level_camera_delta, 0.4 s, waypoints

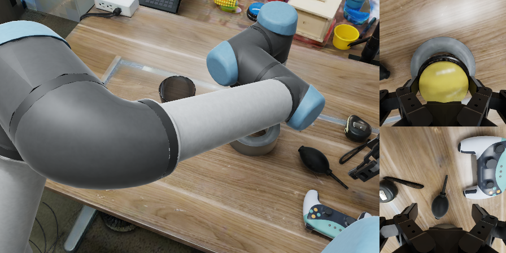R 378 723 425, -18 97 19, -63 3 -77, 85. L 169 760 592, 0 100 0, -81 0 58, 75. Camera 870, 0 81 58, 100 0 0

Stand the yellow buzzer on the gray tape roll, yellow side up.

R500500500500500500499 L500505499500500500460
